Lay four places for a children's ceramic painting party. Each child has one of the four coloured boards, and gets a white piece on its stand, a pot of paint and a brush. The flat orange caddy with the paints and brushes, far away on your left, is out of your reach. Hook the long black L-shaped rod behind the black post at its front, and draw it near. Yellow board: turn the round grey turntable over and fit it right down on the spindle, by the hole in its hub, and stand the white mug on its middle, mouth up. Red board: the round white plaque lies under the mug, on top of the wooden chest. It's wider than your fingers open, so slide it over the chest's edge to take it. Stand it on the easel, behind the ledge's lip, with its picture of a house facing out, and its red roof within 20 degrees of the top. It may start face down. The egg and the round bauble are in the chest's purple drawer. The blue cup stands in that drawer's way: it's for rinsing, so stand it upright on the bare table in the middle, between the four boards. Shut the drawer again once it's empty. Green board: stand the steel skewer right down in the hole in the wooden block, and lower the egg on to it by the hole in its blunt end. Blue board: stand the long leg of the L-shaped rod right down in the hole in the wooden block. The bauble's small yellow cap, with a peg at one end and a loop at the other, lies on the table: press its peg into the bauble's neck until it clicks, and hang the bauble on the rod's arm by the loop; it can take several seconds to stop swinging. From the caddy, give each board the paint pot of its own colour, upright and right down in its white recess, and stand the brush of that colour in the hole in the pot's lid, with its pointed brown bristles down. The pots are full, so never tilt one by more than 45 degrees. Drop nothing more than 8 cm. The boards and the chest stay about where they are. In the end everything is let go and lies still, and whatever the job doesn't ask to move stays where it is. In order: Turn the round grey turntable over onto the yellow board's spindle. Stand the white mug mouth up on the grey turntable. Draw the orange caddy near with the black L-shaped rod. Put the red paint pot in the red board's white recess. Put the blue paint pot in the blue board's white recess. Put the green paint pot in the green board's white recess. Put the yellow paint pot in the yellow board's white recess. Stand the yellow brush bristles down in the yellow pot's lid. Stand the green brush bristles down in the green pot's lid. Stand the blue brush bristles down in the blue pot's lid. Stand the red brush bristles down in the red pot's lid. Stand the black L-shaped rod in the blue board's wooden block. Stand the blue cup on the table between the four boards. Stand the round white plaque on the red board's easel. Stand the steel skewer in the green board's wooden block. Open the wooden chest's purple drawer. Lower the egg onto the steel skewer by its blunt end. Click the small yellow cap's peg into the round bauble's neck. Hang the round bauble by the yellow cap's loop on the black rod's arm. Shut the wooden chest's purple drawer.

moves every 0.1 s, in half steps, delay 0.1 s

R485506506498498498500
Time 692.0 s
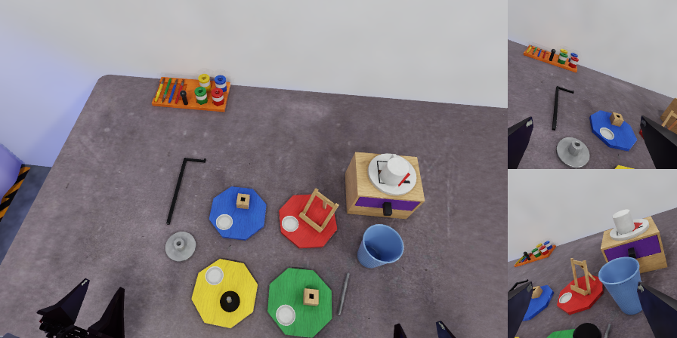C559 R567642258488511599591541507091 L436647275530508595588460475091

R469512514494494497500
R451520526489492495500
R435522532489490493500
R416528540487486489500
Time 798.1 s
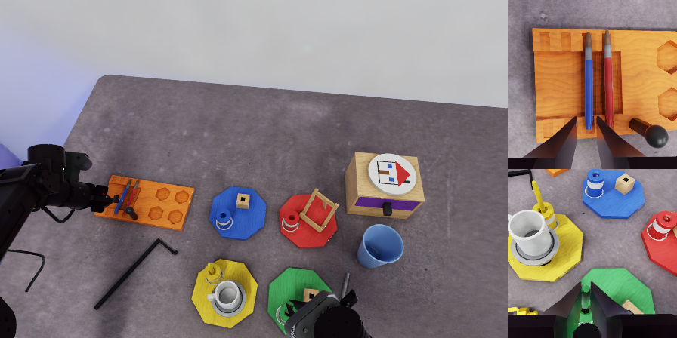C559 R518658268458570557580499561008 L412682331523593530596484478016

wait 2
R500502500
R502504500500502502493
R502504500
hold
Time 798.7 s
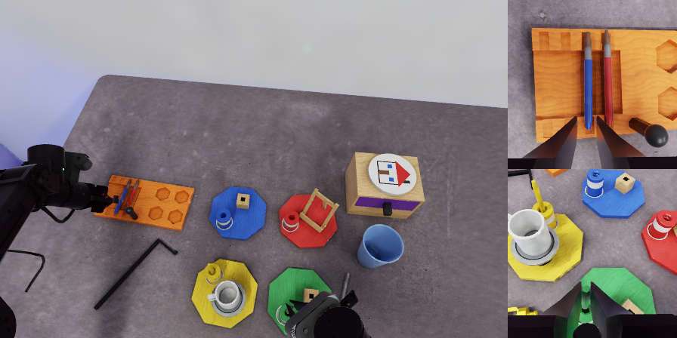C559 R518659268457570557580499560008 L412682331523592530596484478016

R502506500
R502512500
R500516500
R498514502
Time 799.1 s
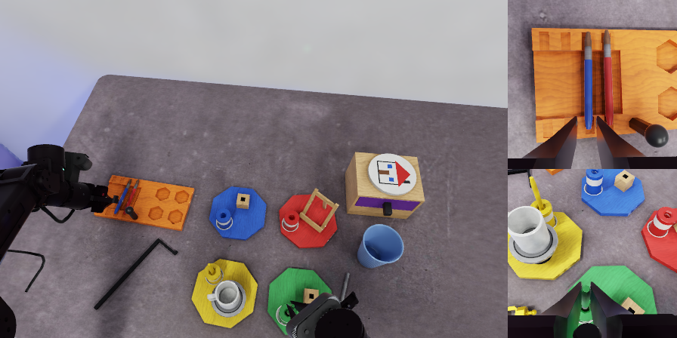C559 R518660268457570557580500560008 L412682331523592530596484478016

R498516502
R500516502
R500516500
R498516500
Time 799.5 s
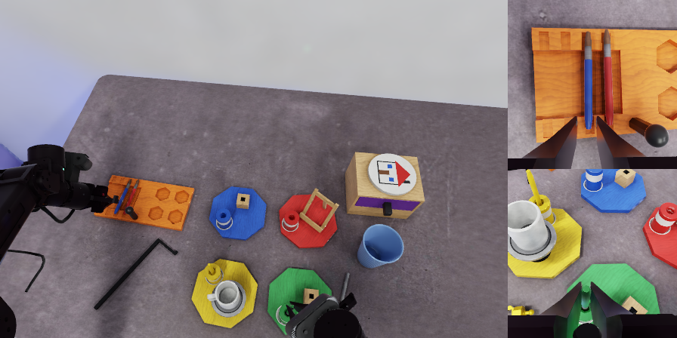C559 R518663268458570557580500560008 L412682331523592530596483478016

R498516500
R498516500
R498516500
R498516500
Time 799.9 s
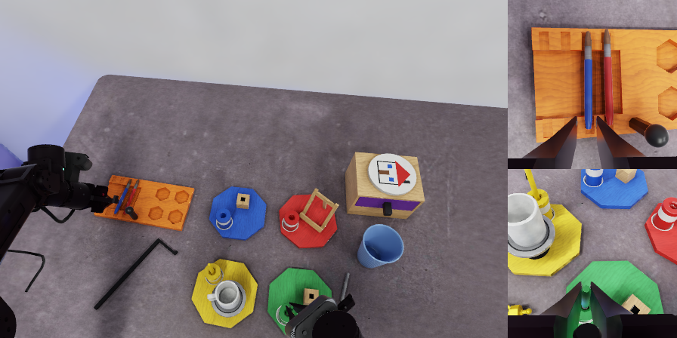C559 R518666268458570557580500560008 L412682331523593530596483478016

R498516500
R498516500
R498516500
R498516500
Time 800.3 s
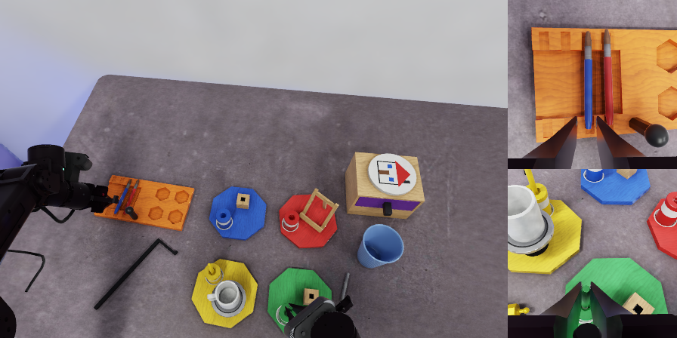C559 R518669268458570557580500560008 L412682331523593530596483478016

R498516500
R500510500
R500504500
R500500500
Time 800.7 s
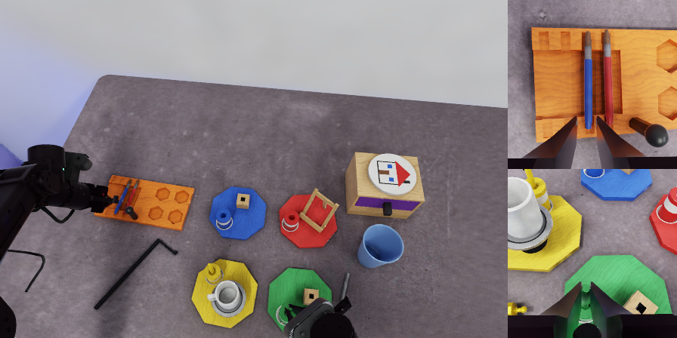C559 R518672268458570558580500560008 L412682331523593530596483478016

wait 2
L505516506
L509530509
L512538515500500498500
L512538517
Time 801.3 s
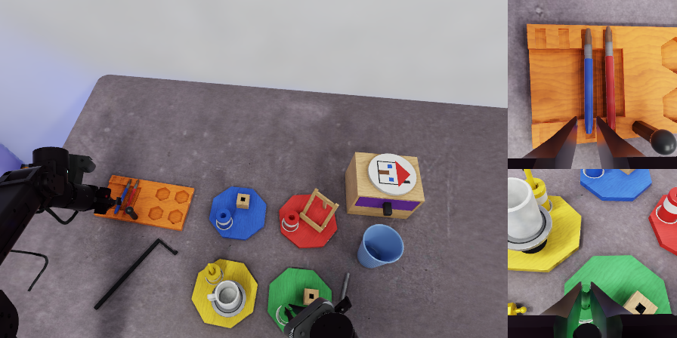C559 R518672268458570558580500559008 L413686331523593529596483478016

L512532517
L512528515
L507514511
L503504508
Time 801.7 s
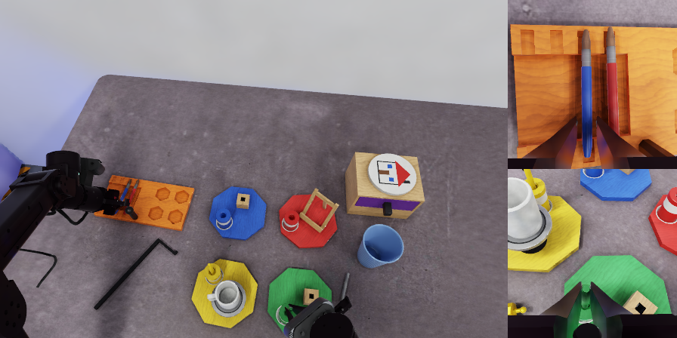C559 R518672268458570558580500559008 L414692333524593529596482478016

L502502504500498500484
L502502504500498500484
L500502502500500502493
L500502502500500502493
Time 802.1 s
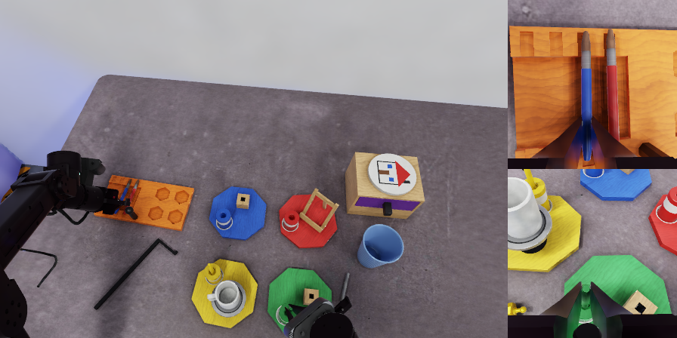C559 R518672268458570558580500559008 L415692334524592530596482478008

L500502502500500502493
R500500500500500500514 L502474502500498500493
R500500500500500500514 L504448500
R512482485500500500510 L524422483500476484493
R524462467 L543408469500456468493
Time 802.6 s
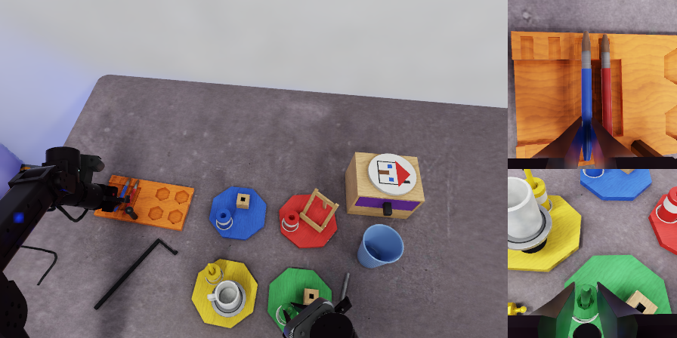C559 R519671268458570558580500559020 L416687333524592530596481481008

R542446445 L563402457495442452493
R554442427498502496500 L571402454492436445493
R577442433495512494500 L575400451485436439493
R598446445493522491500 L575398451483438438493
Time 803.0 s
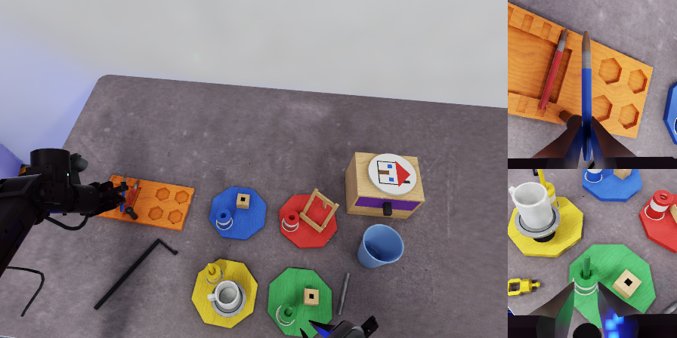C559 R525661259457569558580500560020 L425672326535586537591459510008

R622460472489534489500 L575406453477440436493
R632474495485542488500 L575412455472444435493
R633480505483544490500 L577430467466448433494
R627478506485542494500 L580444477464450434494
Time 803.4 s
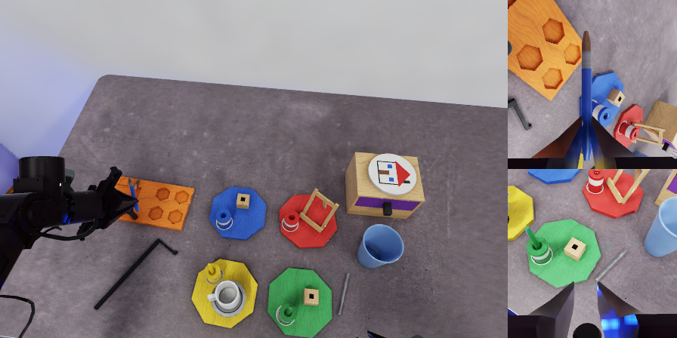C559 R547651254474573563591498541020 L440654318552574542558433546007

R624476512486540498500 L584470492458456434494
R621478518486538500500 L585482504456460433494
R598486549490528501500 L586498514450464435494
R577492576494522503500 L589506518446468436494
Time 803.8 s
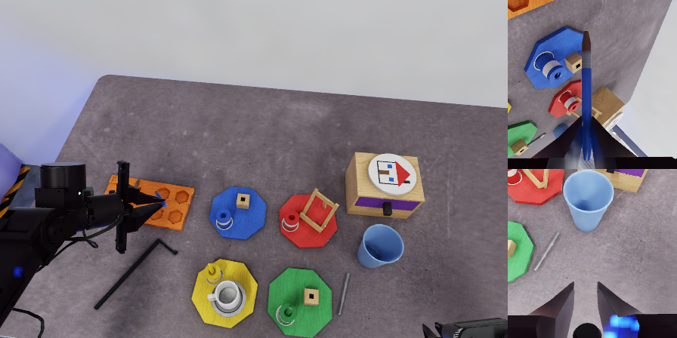C559 R576646258497580559600498508020 L458649316570559541507437578007

R545498577498512502500 L589510520443474438494
R522496568 L589508520439480441494
R507496540 L581510519442486448494
R502496518 L572514514444490454494
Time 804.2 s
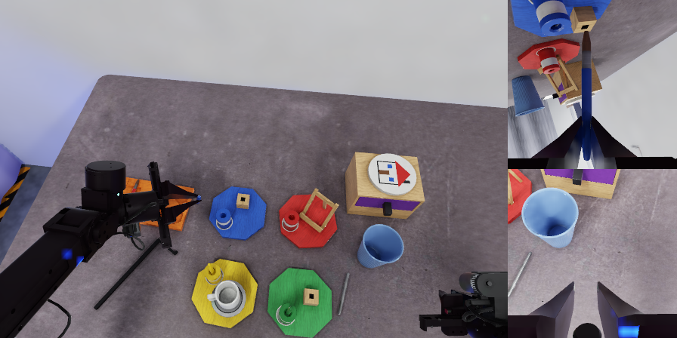C559 R584647269501583556600499501020 L474653319582546534479469593007

R500496504 L545524509462492470494
R500496504 L523534505480496482494
R500496504 L504520504493498493494
R500496504
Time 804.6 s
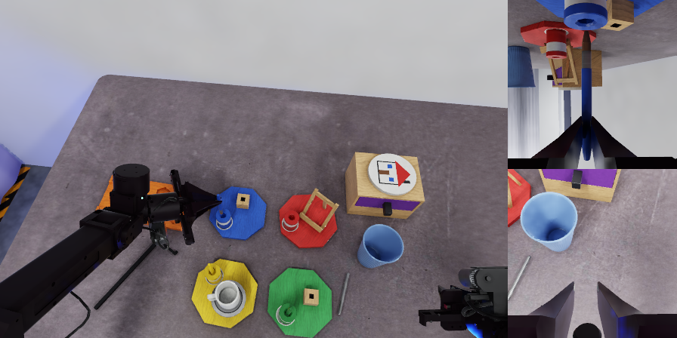C559 R584647271501582557600499501020 L484660321589536528471500596007

R500496502 L500490500
L500490498
L500492498
L498492498
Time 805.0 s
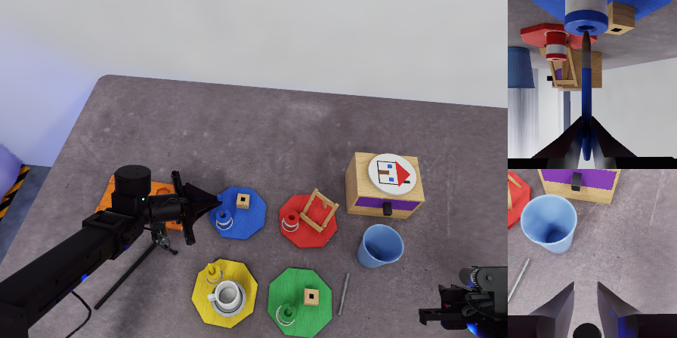C559 R584646272501582557600499500020 L484661322589536527471500596007

L498496500
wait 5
L502502500
L502504500500500496493
L502508500
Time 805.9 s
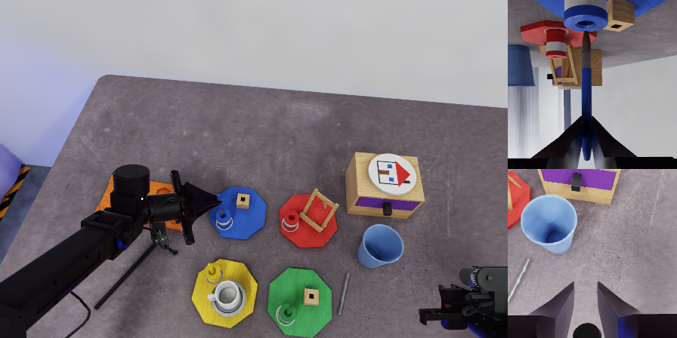C559 R584646272501582557600499500020 L484660321590535528471500596008

L502514500
L500518502
L500520502
L500520500
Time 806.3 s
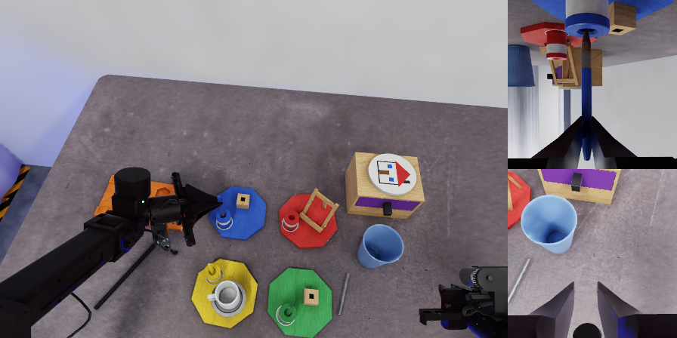C559 R584646272501582557600499500020 L484662321590534528471500596008

L500520500
L500518502
L500518502
L500520500
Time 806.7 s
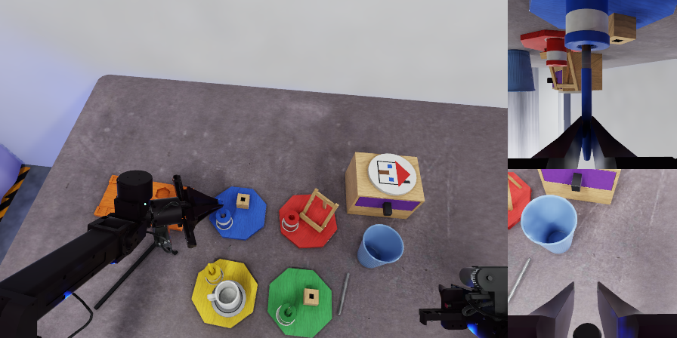C559 R584646272501582557600499500020 L484665321590534528471500596008

L500520500
L500520502
L500518502
L500520500
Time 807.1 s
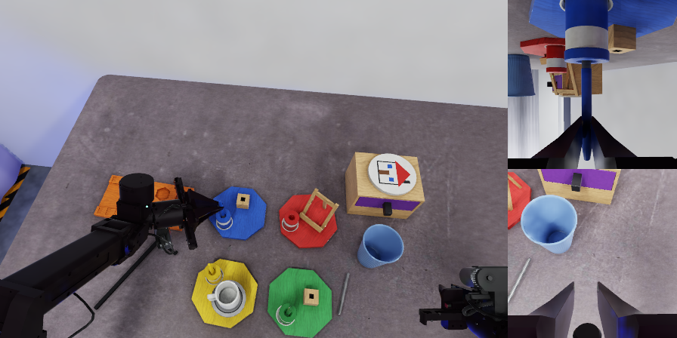C559 R584646272501582557600499500020 L484668322590534528471500596008

L500520500
L500520500
L500520500
L500516500
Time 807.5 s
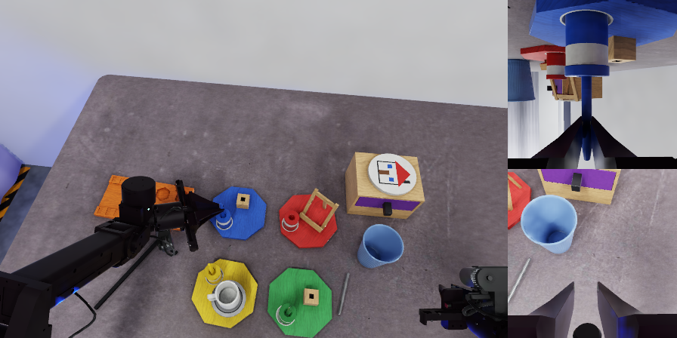C559 R584646272501582557600499500020 L484671321590534528471500596008

L500510500
L500506500
L500506500
L500506500
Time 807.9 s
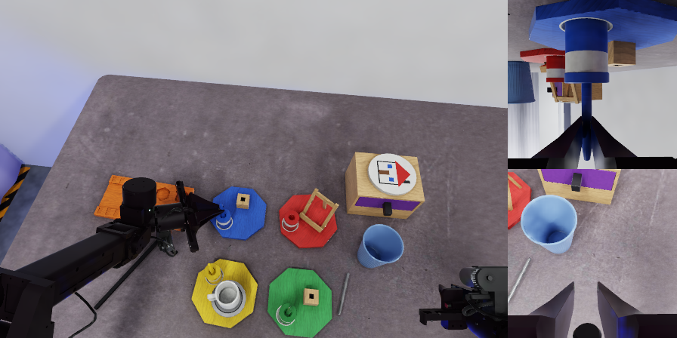C559 R584646272501582557600499500020 L484672322590533528471500596008

hold
hold
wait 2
L500500500500500500514
L500500500500500500514
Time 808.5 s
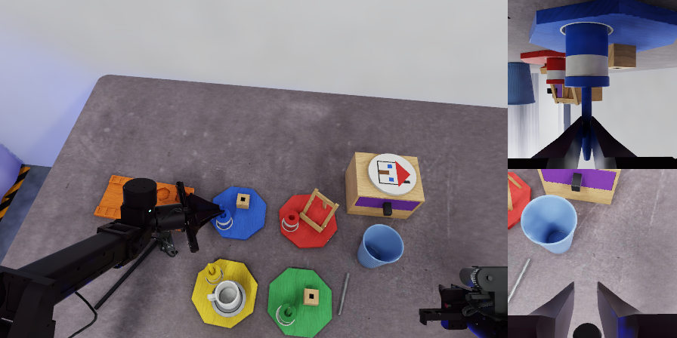C559 R584646272501582557600499500020 L484673321590534528471500596009

L500500500500500500511
hold
hold
hold
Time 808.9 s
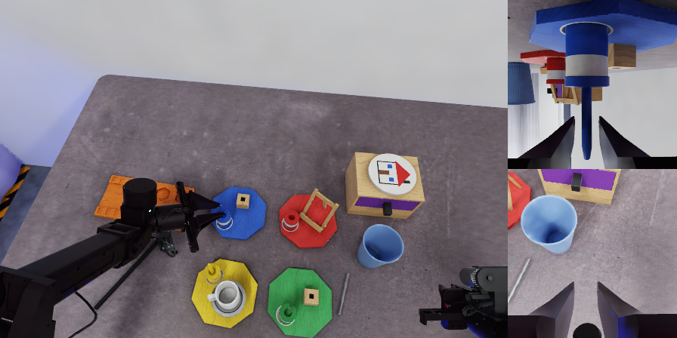C559 R584646272501582557600499500020 L484673321590534528471500596021

hold
L475492495498500502500
L451486492496498502500
L419482499489488505500
L404484507479482510500
L387488515469476512500
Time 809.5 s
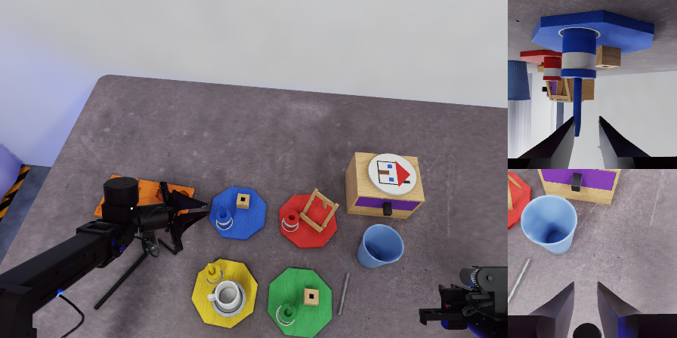C559 R584646272501582557600499500020 L473670322588537531465505594021

L381490520465472512500
L377494520463472512500
L377494518461472510500
L377506516453468507500
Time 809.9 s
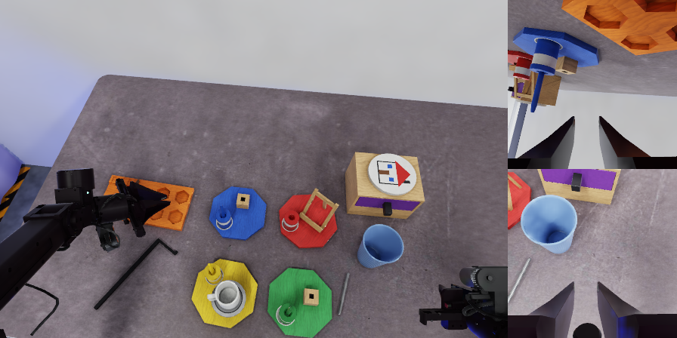C559 R584646272501582557600499500020 L452668326580548536450519584021

L379520514444464506500
L392538508436460505495
L402552505430458504495
L424560501430458504500
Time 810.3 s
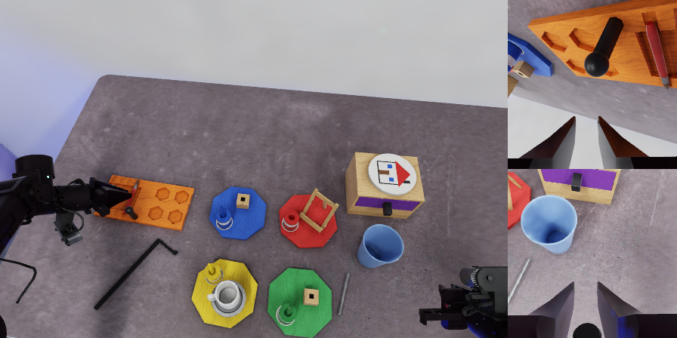C559 R584646272501582557600499500020 L426671332568564536430543557018

L437562495434460503500
L459546493450468504500
L471532491464476504500
L487514493480488502500
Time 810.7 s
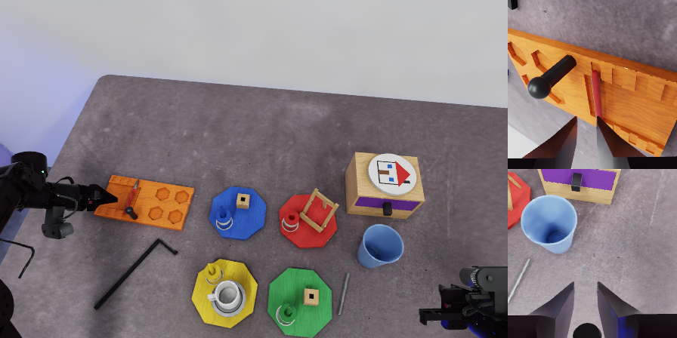C559 R584646272501582557600499500020 L415681333560576527420555523016

L495506493490494501500
L497504492492498501500
L497502492
L499502492
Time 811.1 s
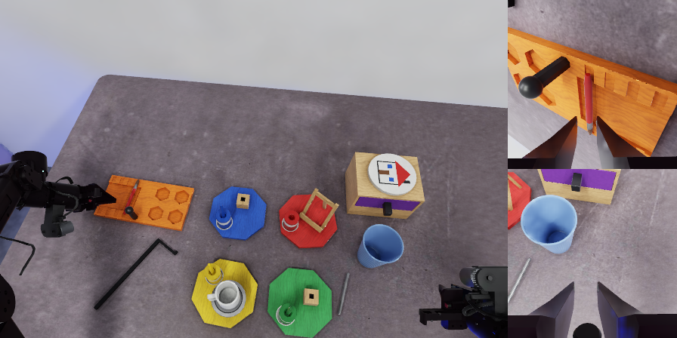C559 R584646272501582557600499500020 L414682333559577525419556518016

L499502494
L500502496
hold
hold
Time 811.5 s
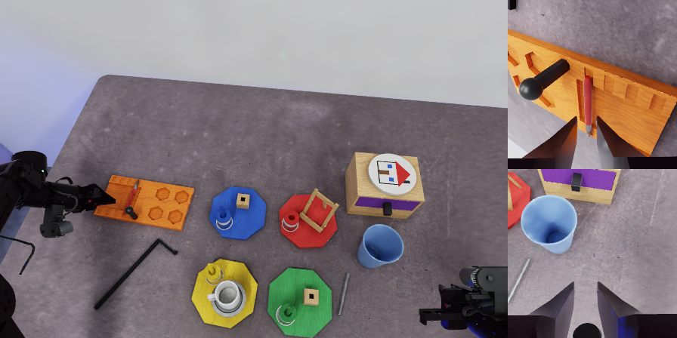C559 R584646272501582557600499500020 L414682332558578524419556516016

hold
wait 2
L511512505
L519526508502500500500
L527536511504500500500
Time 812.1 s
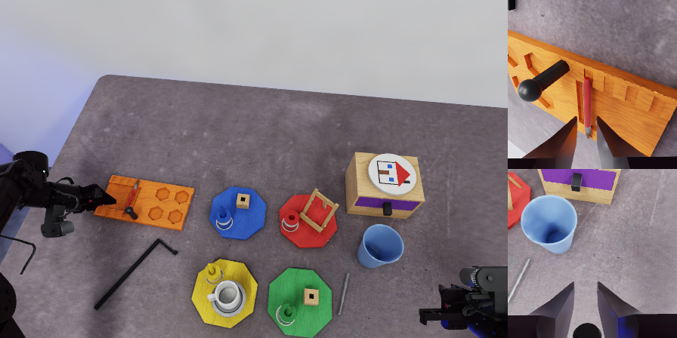C559 R584646272501582557600499500020 L415684332558578524419556516016

L528536513
L524530513506500499500
L519528512
L511516509
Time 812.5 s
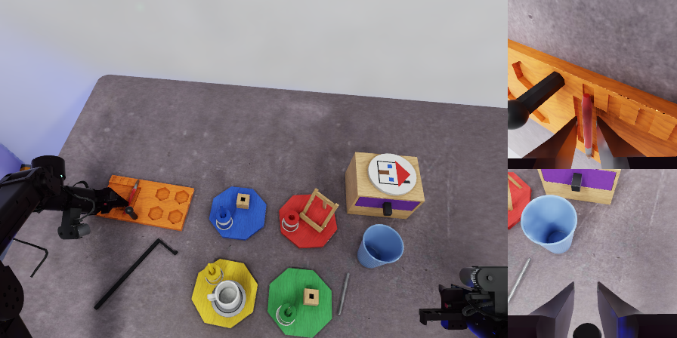C559 R584646272501582557600499500020 L419690334558577525419556517016

L506506503
L504506500500502500484
L504506498500502500484
L502504498500502500493
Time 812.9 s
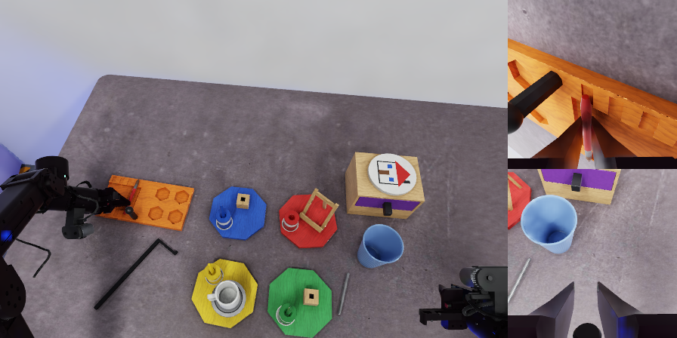C559 R584646272501582557600499500020 L420691335559577526419556517008

L502504498500502500493
L502504498500500500494
L502476498500502502494
L502448500502504504494
L501432508518524516494
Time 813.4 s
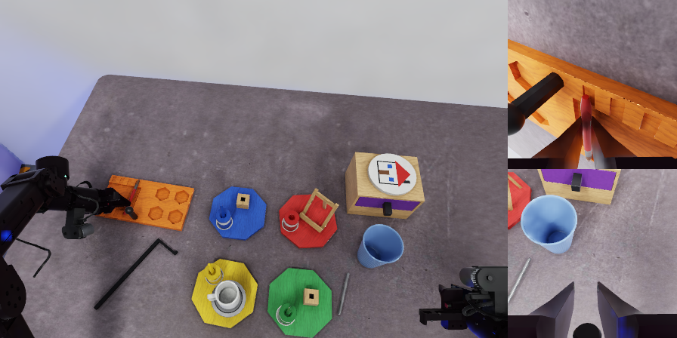C559 R584646272501582557600499500020 L420690335558577525419556517007

L498426518533542526494
L502438518541556538494
L508442515545562541494
L521444512547566543494
